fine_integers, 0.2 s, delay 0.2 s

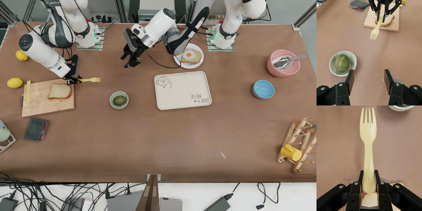R 416 -461 160, -4 17 -99, 100 2 -4, 23. L 357 -172 259, 27 -70 -66, -92 -38 2, 56. Camera 884 8 1035, -33 1 -95, 0 100 1
41568,-46084,16003,-20974,-21338,-1360,2332,35705,-17222,25895,20861,-13761,9209,5581

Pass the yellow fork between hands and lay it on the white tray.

42367,-39578,18471,-17607,-24250,-1485,24,36231,-20670,23932,20511,-14032,9506,5555
